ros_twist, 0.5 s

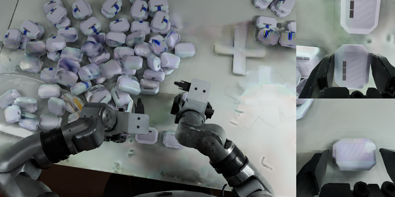R 278 -121 24, 60 -23 -77, -36 -93 0, 67. L 213 68 21, -4 -26 -96, -98 17 0, 43. Camera 83 15 732, 28 -2 -96, -8 -100 0

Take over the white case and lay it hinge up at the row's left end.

right_twist: {linear: {x: 0.001, y: 0.000, z: -0.013}, angular: {x: 0.00, y: 0.00, z: 0.00}}
right_gripper: {position: 0.068}
left_twist: {linear: {x: 0.000, y: -0.001, z: -0.007}, angular: {x: 0.00, y: 0.00, z: 0.00}}
left_gripper: {position: 0.000}
